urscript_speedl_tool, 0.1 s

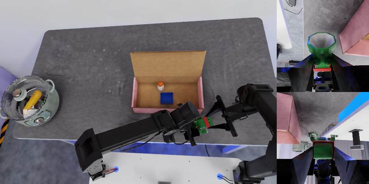R 185 821 209, -81 55 -19, 22 -1 -98, 43. L 132 821 199, 55 83 12, -21 0 98, 38. Camera 944, -12 91 40, 99 13 0

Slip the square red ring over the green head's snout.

speedl(in_tool([-0.001, 0.001, 0.004, 0.00, 0.00, 0.00]), a=5) # right
rq_move(87) # right
speedl(in_tool([0.000, 0.000, 0.000, 0.00, 0.00, 0.00]), a=5) # left
rq_move(255) # left
